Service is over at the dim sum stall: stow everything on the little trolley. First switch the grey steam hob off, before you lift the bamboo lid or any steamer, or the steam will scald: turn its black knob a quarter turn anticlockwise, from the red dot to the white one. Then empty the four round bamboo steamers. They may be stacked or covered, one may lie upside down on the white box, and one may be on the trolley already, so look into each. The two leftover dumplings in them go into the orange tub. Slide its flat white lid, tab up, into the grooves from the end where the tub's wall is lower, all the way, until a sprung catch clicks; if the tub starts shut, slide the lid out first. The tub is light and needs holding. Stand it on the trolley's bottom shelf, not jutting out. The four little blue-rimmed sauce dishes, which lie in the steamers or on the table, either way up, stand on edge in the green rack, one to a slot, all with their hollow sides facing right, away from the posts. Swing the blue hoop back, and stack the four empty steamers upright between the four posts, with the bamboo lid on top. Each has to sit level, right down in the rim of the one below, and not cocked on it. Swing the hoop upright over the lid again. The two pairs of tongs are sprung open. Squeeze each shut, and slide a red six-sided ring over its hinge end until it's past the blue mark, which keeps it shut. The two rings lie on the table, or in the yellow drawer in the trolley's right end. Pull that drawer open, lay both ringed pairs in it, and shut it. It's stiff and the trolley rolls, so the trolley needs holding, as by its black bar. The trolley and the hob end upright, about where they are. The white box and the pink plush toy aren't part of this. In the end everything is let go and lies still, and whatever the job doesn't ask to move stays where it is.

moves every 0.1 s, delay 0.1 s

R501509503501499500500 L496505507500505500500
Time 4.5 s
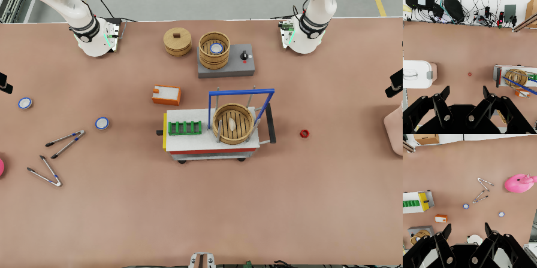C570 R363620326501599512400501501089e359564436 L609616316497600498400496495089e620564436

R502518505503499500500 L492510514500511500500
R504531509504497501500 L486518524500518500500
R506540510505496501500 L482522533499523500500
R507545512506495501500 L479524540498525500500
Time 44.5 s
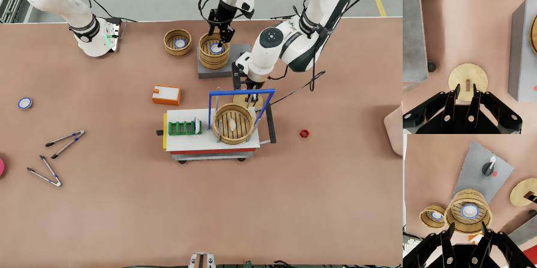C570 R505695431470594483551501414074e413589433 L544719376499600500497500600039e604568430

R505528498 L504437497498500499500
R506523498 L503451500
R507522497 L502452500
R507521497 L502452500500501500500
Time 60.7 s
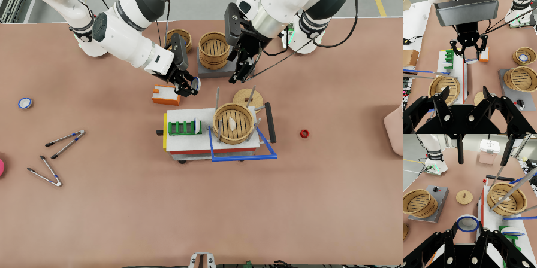C570 R485673360562578502516490402060e372567432 L513652360459591491501511599089e612562457

R511482461507500478490 L463519523503503510500
R514478458508500476490 L461522520503503509500
R515476456508500475490 L459526516503503509500
R515475454508500474490 L458529514503503509500
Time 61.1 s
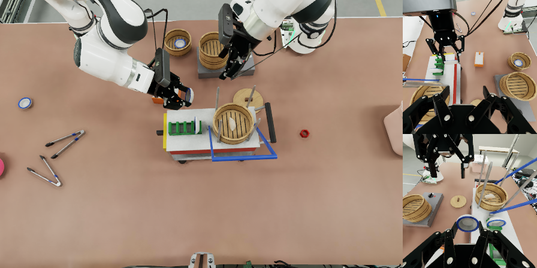C570 R481672348574567502509492401060e367569425 L506659369453588495503508600089e611562456

R515474453507501474490 L458532511503503508500
R514473452507501473490 L458533510503503507500
R514481454507501474490 L458534509503503507500
R514488456506501475490 L458534508503503507500
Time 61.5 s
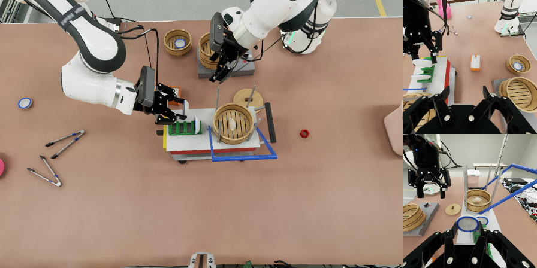C570 R478669335586552502504497400060e361575414 L498670373448586498505505600089e607563449

R516498467504500480490 L458534506502503507500
R519506479503499485490 L457533504502502506500
R520501488502498490490 L455533503502502506500
R519493492501498492490 L454533502502502506500
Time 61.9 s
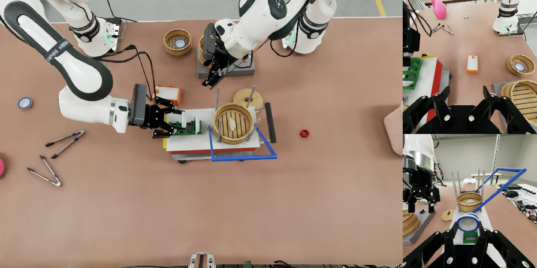C570 R477673327592540502502500400060e355583404 L492682377446584501508504600089e602565440

R518487493499498494490 L454534501502502506500
R517485494499498495490 L455536501503502506500
R516485495499498495490 L455537500503501506500
R515486495499498495490 L455537500502501506500
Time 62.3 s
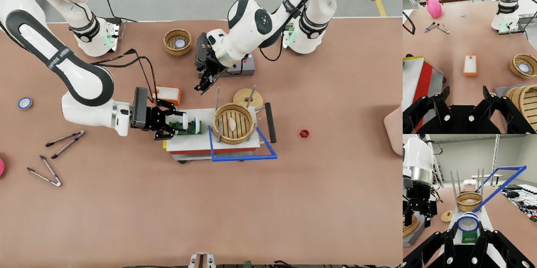C570 R479674327592538502502501400060e355585401 L485693380445583504511502599089e595570429

R513489495500499495490 L455537500502501506500
R509493496500499496490 L456536500502500506500
R505498497 L462526499502500505500
R502500498 L465522498502499505500
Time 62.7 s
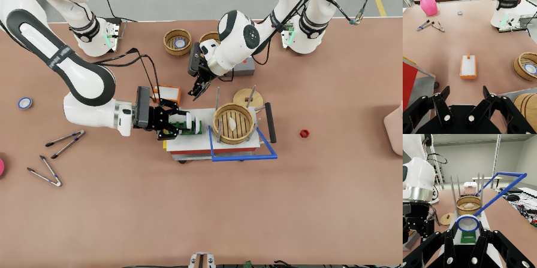C570 R482671326593535503503500400060e355586400 L478705381443582506513501599089e589578419

L468517497501499505500
L470514497501499504500
R499499501 L472513498501499504500
R499498502 L475510498501499504500
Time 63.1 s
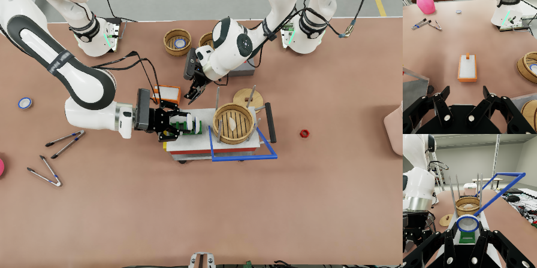C570 R482671325594534503503500400060e355587399 L473711382442581508514500599089e586584413

R498498502 L477508497501499504500
R498498502 L478507497501499504500
R498499502 L478507497501499503500
R498499501 L479507496501498503500
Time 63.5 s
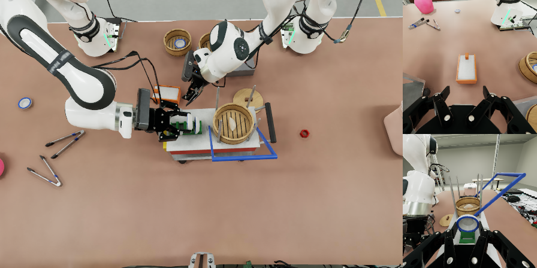C570 R483671325594533503503500400060e355588399 L471715383441581509514500599089e584587411

R497499501 L479507497500498503500
R497499501 L480506496500499503500
R497499501 L481504497500499503500
R498500502 L482502496500499503500
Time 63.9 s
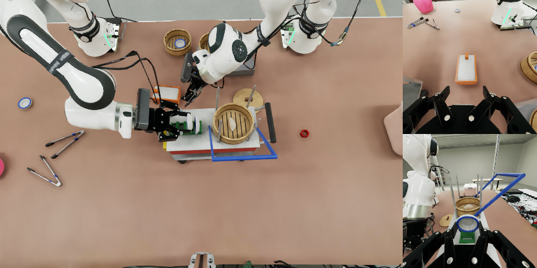C570 R483671325594533503503500400060e355587399 L470716383441580509514500599089e583588410

R499500503 L483501496500498503500
R499501503 L484500496500498503500
R499501503 L484500497500498503500
R499502503 L486500497
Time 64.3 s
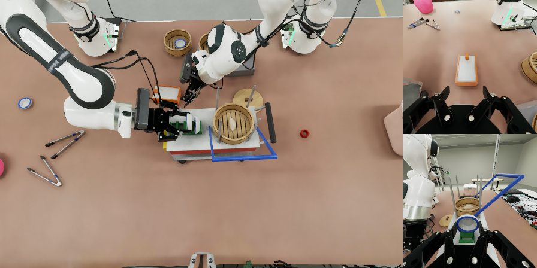C570 R482670325594533503503500400060e355587399 L468717383441580508514500599089e582589409

R499503503 L491501498
R499502502 L495501498
R499502501
hold
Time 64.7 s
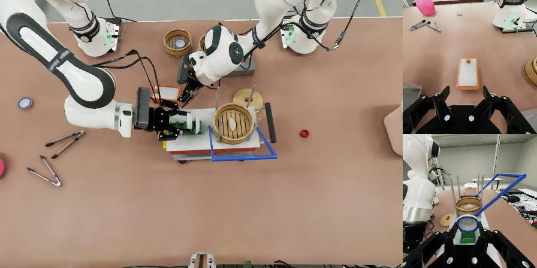C570 R482671325594534503504500400060e355587400 L465717382439579508513500599089e581592407

L502498501
L502498501
L502498501
L502498501
L502498501
L502498501
L502498501
L502498501
R500504501 L501505501
R501508502500500499490 L499513502
R501511502 L496521502
R501512501 L493530503
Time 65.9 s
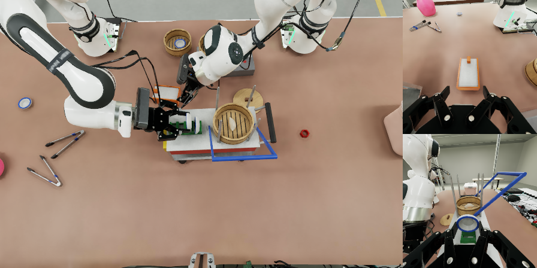C570 R482672326594534503503500400060e355587400 L465718382439579508513501599089e580593407

R502512500 L490535503
R503512498 L487535501
R505510497 L486529498
R505510497 L486525497
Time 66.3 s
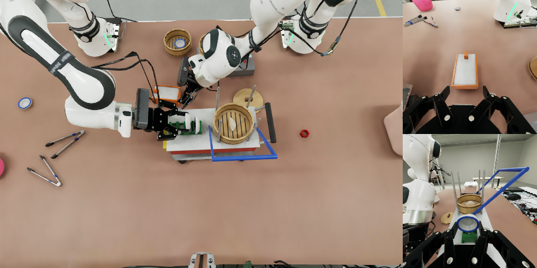C570 R480674327594535504504501400060e355587399 L465725384440580508513500599089e578597405

R505511497 L486521496
R505512496 L487518497
R505511496 L489514497
R504513496 L491510497
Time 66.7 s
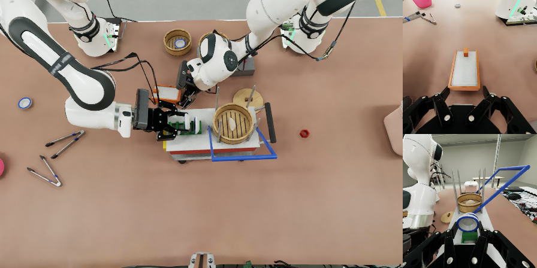C570 R480676327593535504504500400060e354587399 L463730384440579508512500599089e576602402

R504514496 L492507497
R504514496 L493506497
R505515496 L494506497
R505515496 L494506498
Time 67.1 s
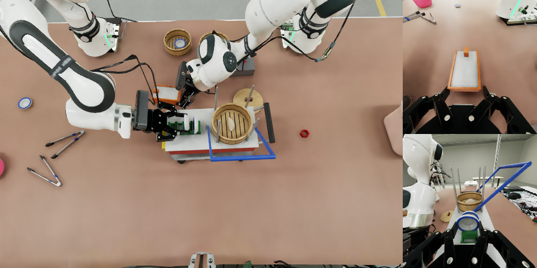C570 R479678327594535504504500400060e354588398 L462731383440579508512500599089e576603402

R506513496 L495506498
R507511496 L496505498
R507509496 L498503499
R507507495
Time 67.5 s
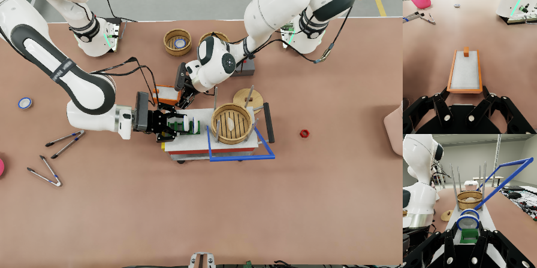C570 R479679327594535504504501400060e354589398 L461732383439579508513501599089e575605401

R507507495
R507506495 L501497500
R507505495 L502497500
R507503495 L502498500
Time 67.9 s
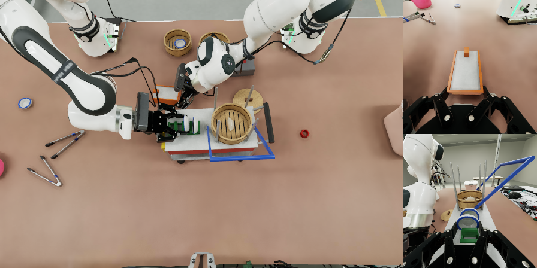C570 R479680327594535504504500400060e354590397 L460732383439579508513501599089e575606400

R505503496 L502499500
R504502497 L502499501
R502501499 L502499502
L502499502
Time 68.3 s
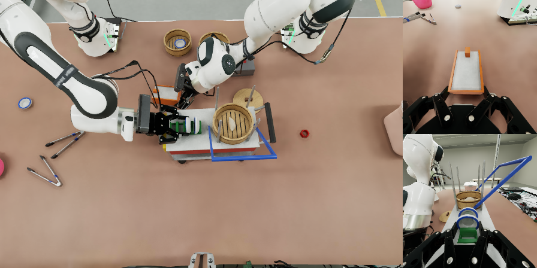C570 R481681326594533503504500400060e354592395 L460732383439579508513500599089e575606400

R498501499 L502499502
R498501499 L502499502
R498501499 L502499502
R498501499 L502499502
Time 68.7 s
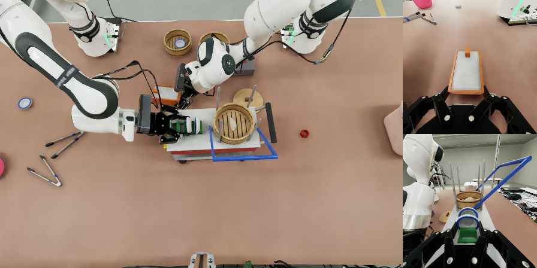C570 R481681326594533504504500400060e354592395 L460732383439579508513500599089e575606400

R497501499 L502499502
R497501499 L502499502
R497501499 L502499501
R497501499
R497501499
R497501499
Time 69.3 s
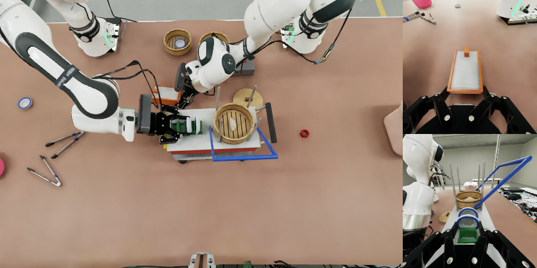C570 R481681326594533503504500400060e354592395 L461732383439579508513500599089e575605400

R497501499
R497501499
R497501499
R497501499500500501514 L500501499501501500460
R497501499500500501514 L500501499501501500460
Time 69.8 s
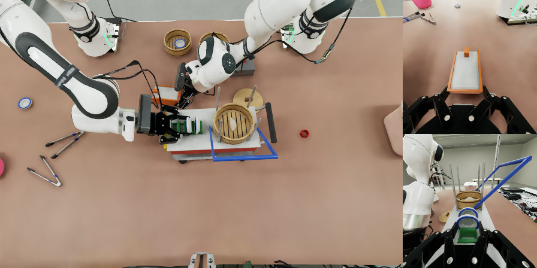C570 R481681326594533503504500400060e354592395 L461732383439579508513500599089e576605401

R497501499500500501514 L500501499500501500460
R498500500501499500510 L500500498500500500460
R502496505 L499500499500500500460
R504494506501497498500 L499500499500500500460
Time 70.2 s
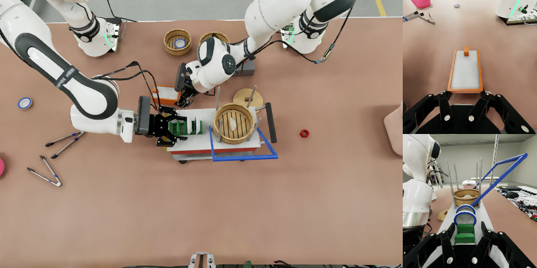C570 R480683324594535501502499400074e354592395 L461732383439579509514500599075e576605401

R504494506
R503495505
R501497503
R500498501
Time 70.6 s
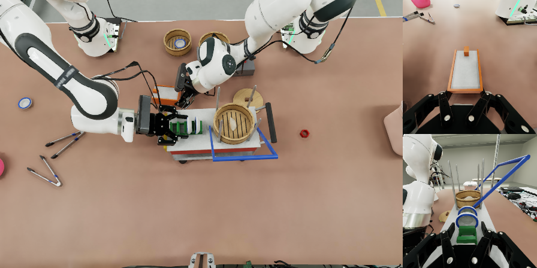C570 R481682326594533503503500400074e354592395 L461732383439579509514500599075e576605401

hold
hold
hold
R493492499
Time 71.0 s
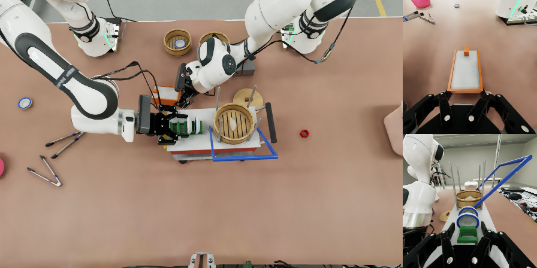C570 R481681326594533504504500400074e354592395 L461732383439579509514499599075e576605401

R487486499
R478478504499501502500
R470472509498501504500
R468474524496502509500
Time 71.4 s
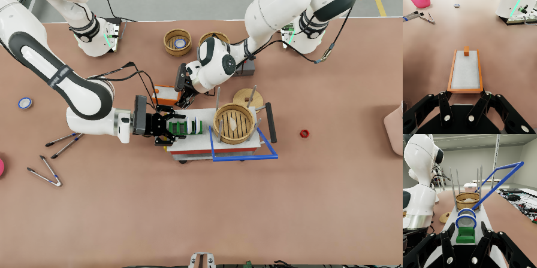C570 R478677324595531504504500400074e352590397 L461732383439579509514500599075e576605401

R467480538495502514500
R469489549494502518500
R469495553494503520500
R468503553495504522500
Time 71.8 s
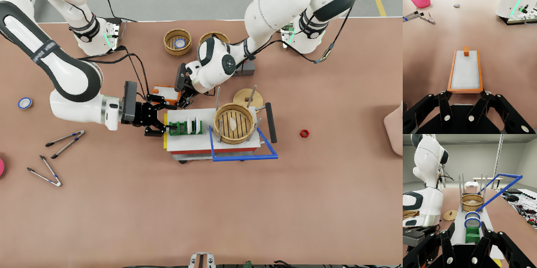C570 R472670331593538503505496400074e351580408 L461732383439579509514500599075e575605401

R466509551495504523500
R466515548496504524462
R467518545497503524462
R467520542497504523463
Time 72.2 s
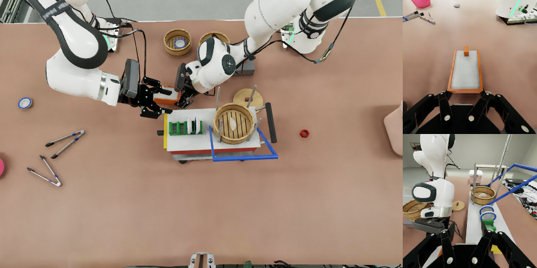C570 R466671346583555502507494400065e360568427 L461732383439579509514500599075e575605401

R467521540497503522479
R467522538497504521494
R467523537497504520500
R468523535496504519500
